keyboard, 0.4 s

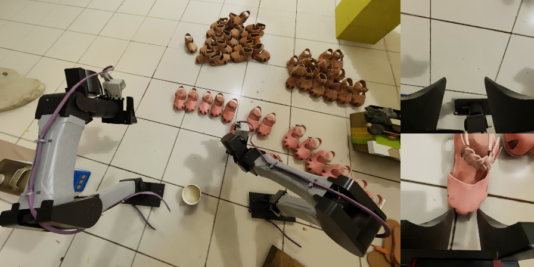R 150 699 187, 8 76 65, 99 -1 -12, 41. L -325 499 251, 4 89 45, 100 0 -10, 68. Camera 728, -4 94 34, 100 4 0

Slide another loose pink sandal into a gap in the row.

R> a1 r1 w4
